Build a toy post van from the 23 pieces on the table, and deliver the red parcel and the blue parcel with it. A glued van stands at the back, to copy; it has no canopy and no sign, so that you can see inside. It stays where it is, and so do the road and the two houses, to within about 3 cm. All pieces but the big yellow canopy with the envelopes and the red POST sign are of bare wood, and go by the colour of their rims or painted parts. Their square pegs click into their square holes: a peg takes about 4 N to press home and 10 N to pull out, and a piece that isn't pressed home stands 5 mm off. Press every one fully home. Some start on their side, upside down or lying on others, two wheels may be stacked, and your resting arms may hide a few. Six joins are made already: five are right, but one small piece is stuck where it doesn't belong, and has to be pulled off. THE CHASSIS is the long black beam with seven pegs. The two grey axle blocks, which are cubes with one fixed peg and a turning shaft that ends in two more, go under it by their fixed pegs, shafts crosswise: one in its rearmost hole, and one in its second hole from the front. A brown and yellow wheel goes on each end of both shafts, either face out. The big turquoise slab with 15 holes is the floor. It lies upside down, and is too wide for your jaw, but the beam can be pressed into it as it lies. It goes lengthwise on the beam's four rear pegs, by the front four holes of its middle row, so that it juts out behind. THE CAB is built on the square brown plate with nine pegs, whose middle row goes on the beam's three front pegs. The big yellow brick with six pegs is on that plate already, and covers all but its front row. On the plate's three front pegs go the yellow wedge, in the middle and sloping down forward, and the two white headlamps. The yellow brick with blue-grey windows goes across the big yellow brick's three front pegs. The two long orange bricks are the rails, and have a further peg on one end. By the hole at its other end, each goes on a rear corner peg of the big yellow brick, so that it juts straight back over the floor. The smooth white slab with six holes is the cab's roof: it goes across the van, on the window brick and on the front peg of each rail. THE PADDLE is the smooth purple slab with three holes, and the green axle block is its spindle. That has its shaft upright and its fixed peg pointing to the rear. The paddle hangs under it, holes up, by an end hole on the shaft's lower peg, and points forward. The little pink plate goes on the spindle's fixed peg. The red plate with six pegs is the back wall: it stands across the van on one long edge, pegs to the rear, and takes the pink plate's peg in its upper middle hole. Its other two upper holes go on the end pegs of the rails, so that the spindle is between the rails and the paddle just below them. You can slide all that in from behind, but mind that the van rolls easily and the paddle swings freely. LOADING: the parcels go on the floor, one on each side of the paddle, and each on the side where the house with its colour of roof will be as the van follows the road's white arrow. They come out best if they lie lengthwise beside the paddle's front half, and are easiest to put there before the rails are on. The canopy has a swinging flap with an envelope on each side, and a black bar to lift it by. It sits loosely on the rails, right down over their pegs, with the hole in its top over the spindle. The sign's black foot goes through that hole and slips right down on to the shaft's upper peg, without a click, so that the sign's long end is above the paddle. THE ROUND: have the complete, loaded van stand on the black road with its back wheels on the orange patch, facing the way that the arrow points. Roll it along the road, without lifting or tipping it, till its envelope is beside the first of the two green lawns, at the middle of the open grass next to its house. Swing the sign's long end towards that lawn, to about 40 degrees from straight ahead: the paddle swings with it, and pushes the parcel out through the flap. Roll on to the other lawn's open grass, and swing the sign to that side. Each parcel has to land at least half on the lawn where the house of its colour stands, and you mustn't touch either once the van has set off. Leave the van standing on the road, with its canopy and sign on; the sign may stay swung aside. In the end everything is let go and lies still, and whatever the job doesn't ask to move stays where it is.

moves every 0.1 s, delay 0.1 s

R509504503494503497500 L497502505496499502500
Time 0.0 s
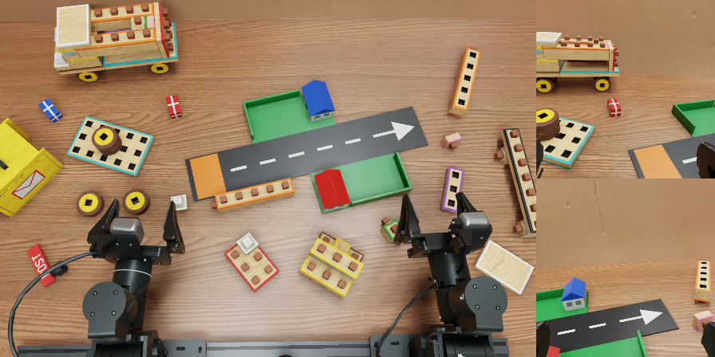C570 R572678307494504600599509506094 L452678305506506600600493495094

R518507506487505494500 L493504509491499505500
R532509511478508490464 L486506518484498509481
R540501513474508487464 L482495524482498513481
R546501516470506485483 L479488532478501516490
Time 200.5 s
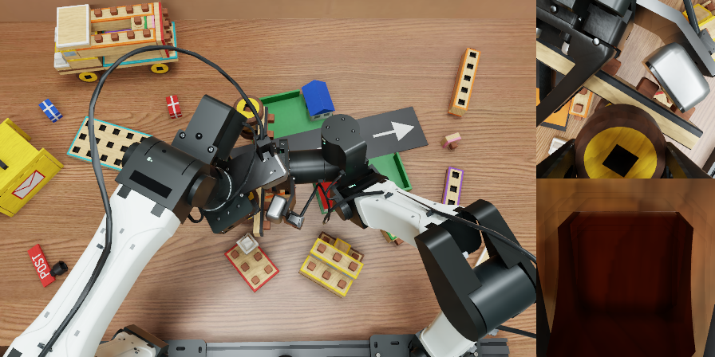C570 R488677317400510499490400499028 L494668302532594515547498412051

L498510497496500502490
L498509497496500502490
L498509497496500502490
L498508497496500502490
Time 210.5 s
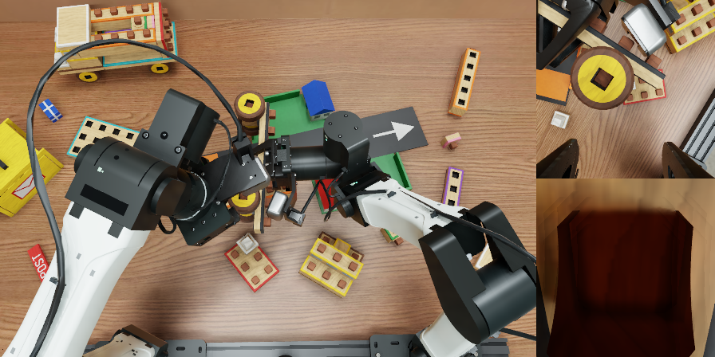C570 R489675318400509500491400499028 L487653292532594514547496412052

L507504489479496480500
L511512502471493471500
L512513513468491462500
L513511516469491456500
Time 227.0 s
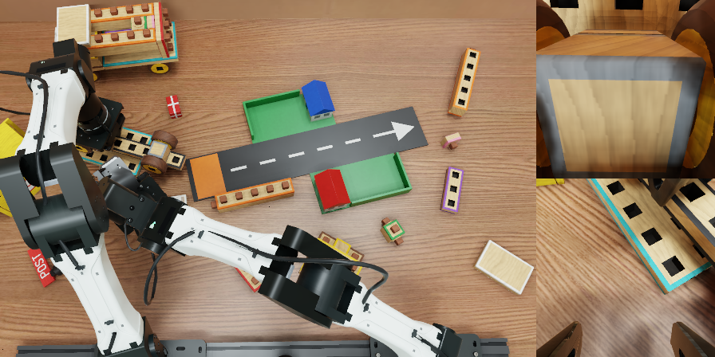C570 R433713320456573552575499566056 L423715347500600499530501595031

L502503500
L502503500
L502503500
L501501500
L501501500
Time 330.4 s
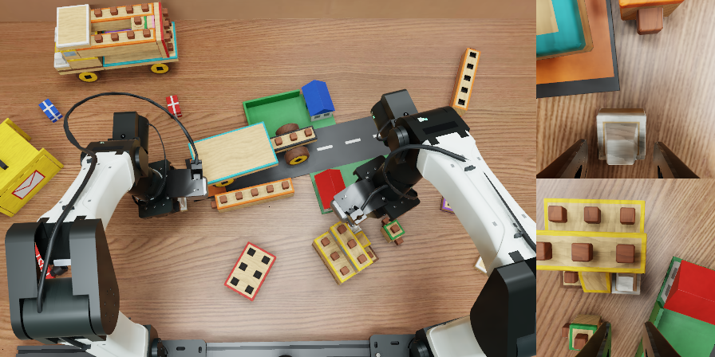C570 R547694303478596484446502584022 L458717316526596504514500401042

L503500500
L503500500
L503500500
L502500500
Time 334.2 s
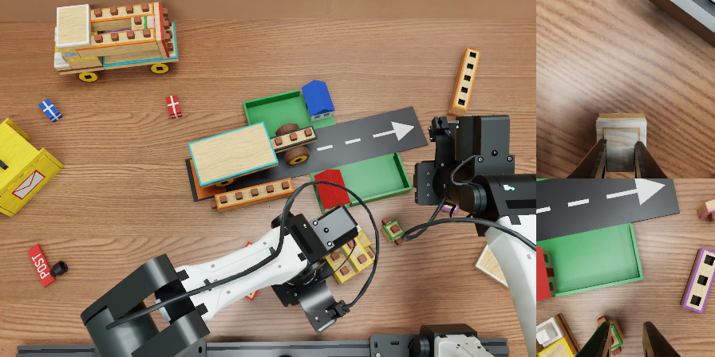C570 R571682316498591542600500504022 L520714270514596477416499446018

R501503500 L499502501
L499502501
L499502501
L499502501
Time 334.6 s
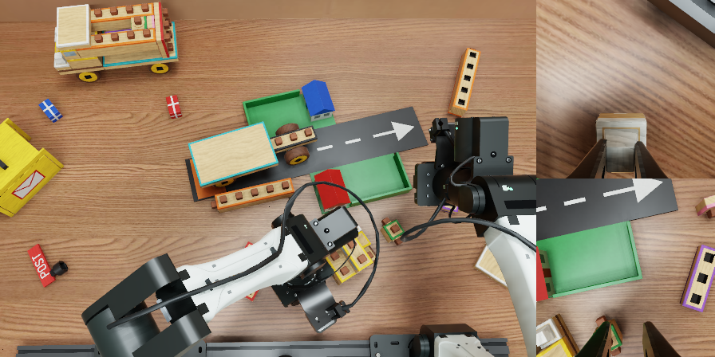C570 R572682316499591542600500503022 L520714270514596477416499446018

L499501501
hold
hold
L499504502
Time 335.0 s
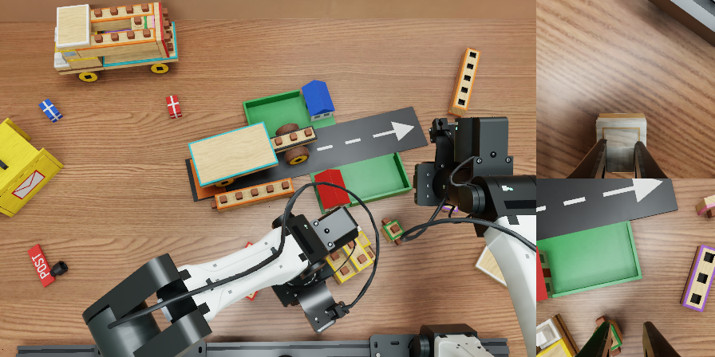C570 R572682316499591542600500503022 L520715270513597477415499447018

L500506502501500501490
L499507502
L499506501
L499505501
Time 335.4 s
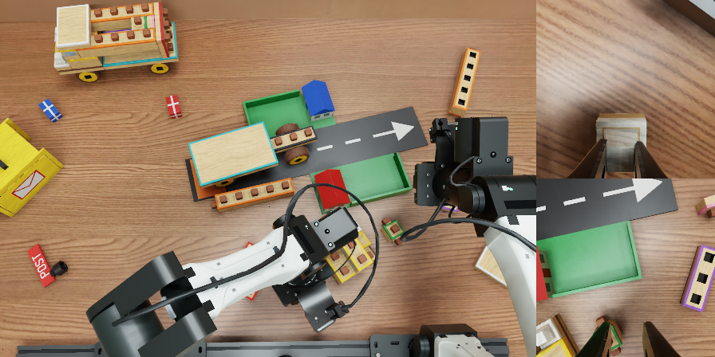C570 R572682316499591542600500503022 L520717270512597478415499447018

L500504500
L499504500
L499503500
L499504500
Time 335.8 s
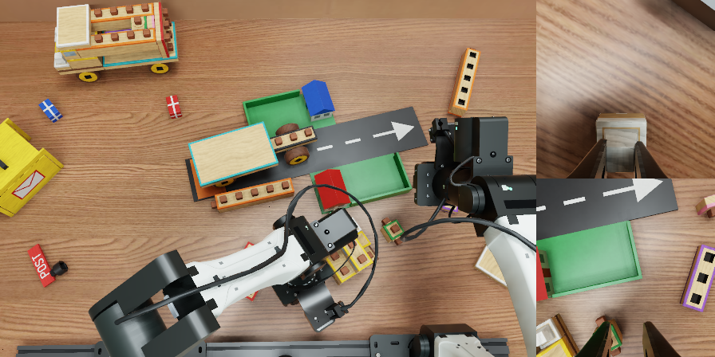C570 R572683316499591542600500503022 L520717270512597478415499447018

L499504500
L499504500
L499504500
L499504500
L499504500
L499504500
L499504500
L499504500
L499504500
L499504500
L499504500
L499504500
L499504500
L499504500501500500529
L499504500501500500529
L499503499500500501522
L500500500
hold
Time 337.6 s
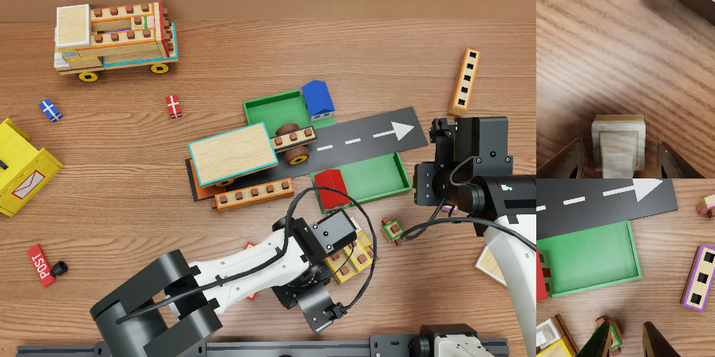C570 R572683316499591542600500503022 L519719270512597479415499447046

L501497501
L502497501
L501490503
L500484504
L500477507501498498500
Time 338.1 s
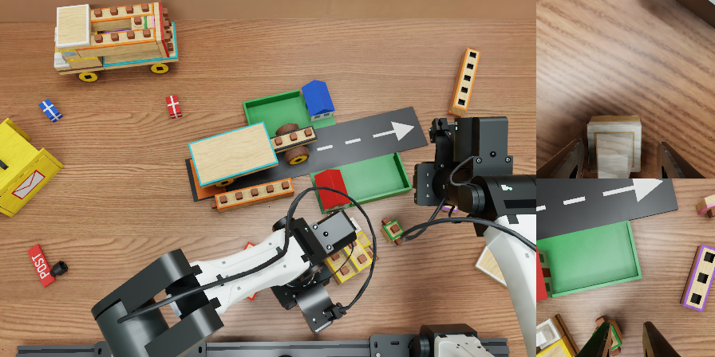C570 R572683316499591542600500503022 L518719269509597477415496448046

L502472511503497496500
R487500490496496501500 L490468519505484496500
R474500480491492502500 L478467527506470496500
R456503466484487502520 L461467534506452497500
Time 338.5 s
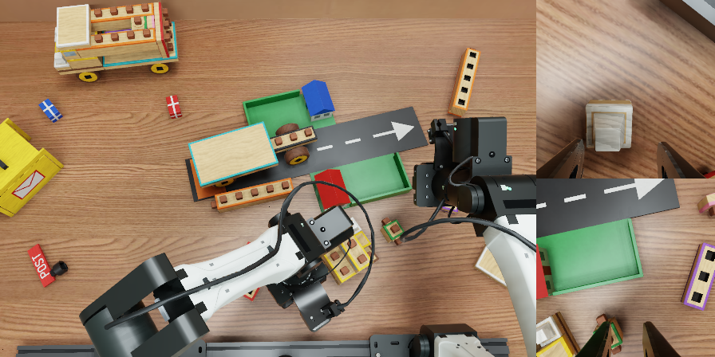C570 R569684312497593536600500507022 L516711274514597482421500439046

R445502462482484503520 L446473533504441500500
R438504462481484502511 L440476533503435500500
R436507460481485501500 L439477532502432499500
R436511459481487498500 L439477532502431498500
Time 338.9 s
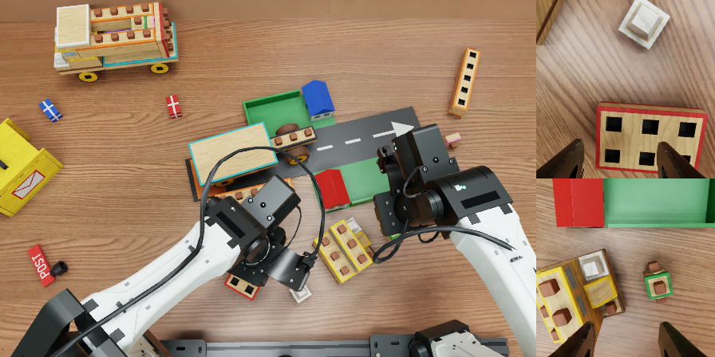C570 R550689298493599511595503530041 L499703286523597499472506404046

R437513458481489496500 L439477531502430497500
R439517458482490493500 L439478531502430495500
R440520458483491490500 L438479530502431494500
R448524462486493489500 L438480529502431492500
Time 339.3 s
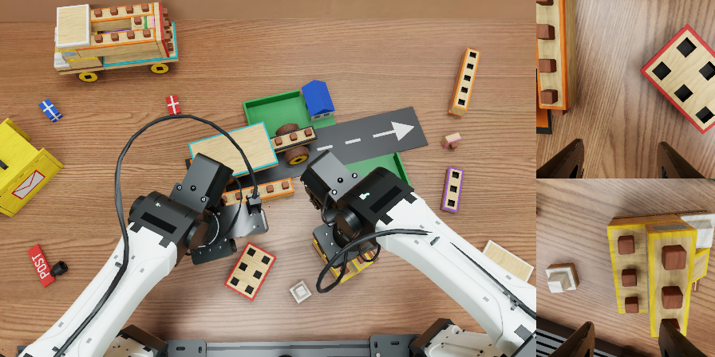C570 R530697283504599488588503548041 L479695298521596520542510410046

R454527466489495490500 L439479529503432491500
R472522477493499494500 L440475530505432490500
R483516487497502498500 L441470534508432489500
R490506496500503501500 L448468533510440490500
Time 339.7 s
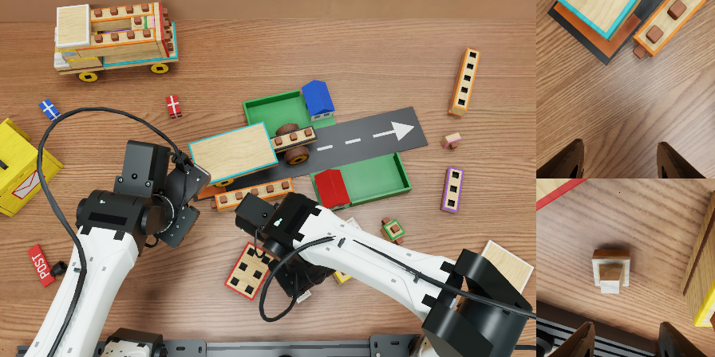C570 R519706274515597479584499555041 L460691306510594531591504458046

R496502497 L455471530511448492500
R499501496 L472480519508466494500
R499501496 L484487512505480497500
R499501496 L491489508504489499500
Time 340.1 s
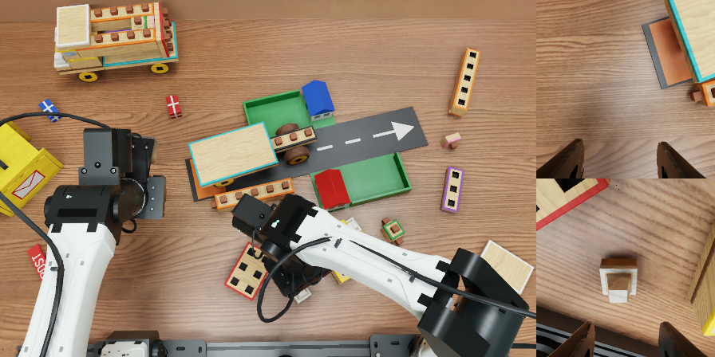C570 R518706274514597479584500554041 L451686312502592539600500496046

R499501496 L493489508504493500500
R499501497 L493489508504495500500
R500501498 L494489508504496500500
L495491506503497500500
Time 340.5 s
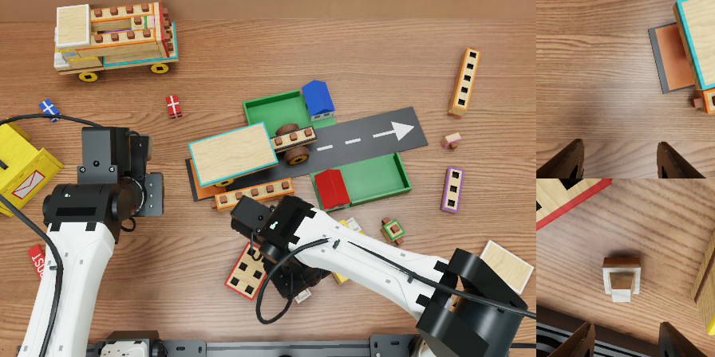C570 R518706273514597479585500553041 L449685313501591541600499500046

L497495503
L498498501
L499499501
hold
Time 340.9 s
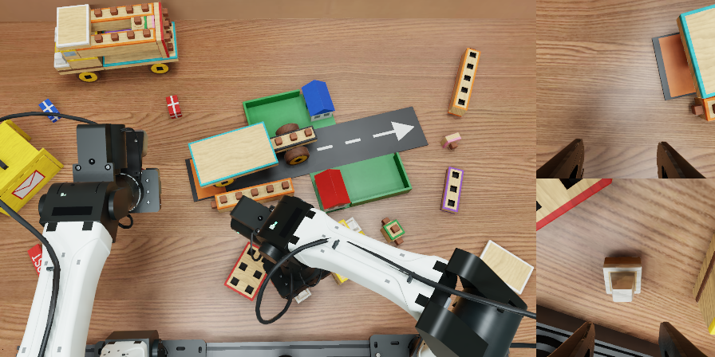C570 R518707273514597478585500553041 L449684314500591542600499502046

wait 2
R498505499
R496509497500498500500
R498515496
R500516496
R502515497
R502512497
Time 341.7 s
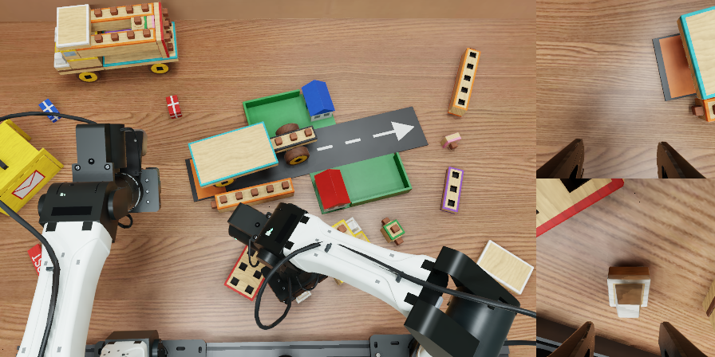C570 R517712272514597479584500554041 L449684314500591542600499502046

R502510498
R501508498
R501508498
R501508498
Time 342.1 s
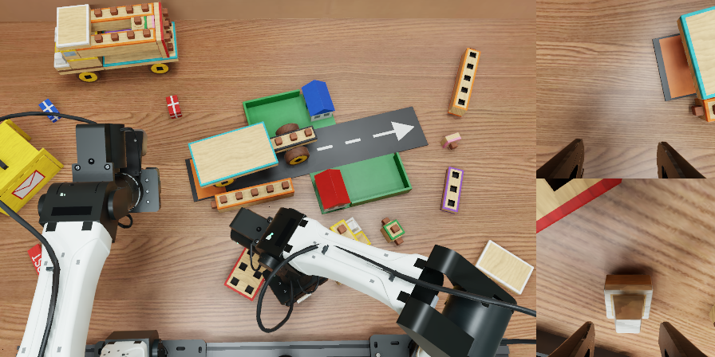C570 R518715271514597479584500554041 L449684314500591542600499502046

R501508498
R501506499
R500503499
R500502500
